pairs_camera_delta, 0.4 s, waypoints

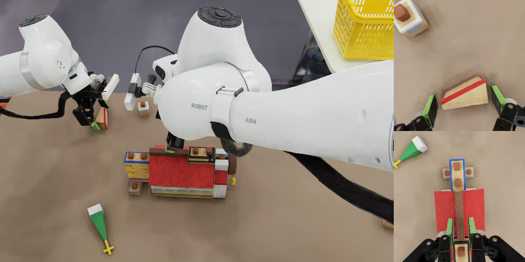R -59 28 751, -27 59 76, 6 -78 62, 26. L -298 -42 1012, 26 63 73, -14 77 -62, 84. Camera 778, 0 -62 -78

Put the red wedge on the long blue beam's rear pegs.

R: position x=+0 y=-2 z=+0 rotation rx=-0.5 ry=-0.1 rz=+0.7 grip=+23 | L: position x=+0 y=+0 z=+0 rotation rx=-0.1 ry=+0.1 rz=+0.0 grip=-40
